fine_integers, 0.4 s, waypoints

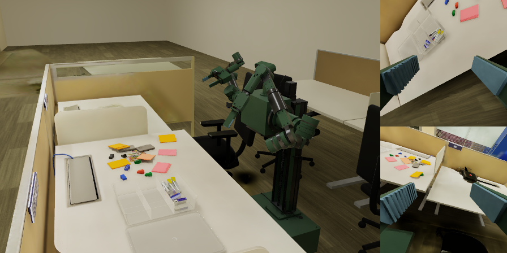R 259 -434 278, 92 2 -38, 12 -96 24, 86. L 536 378 279, 57 2 -82, -51 -78 -38, 86. Base. Head 0 19. Camera 1230 1645 791, -35 -87 -34, -93 38 0
25865,-43359,27785,24821,3541,16621,8593,53564,37776,27911,-26433,9287,-8249,8600,0,0,0,-1,3303

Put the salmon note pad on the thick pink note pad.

25857,-43361,27762,24788,3594,16627,8592,53549,37765,27897,-26394,9369,-8246,8600,1762,1001,0,0,3305
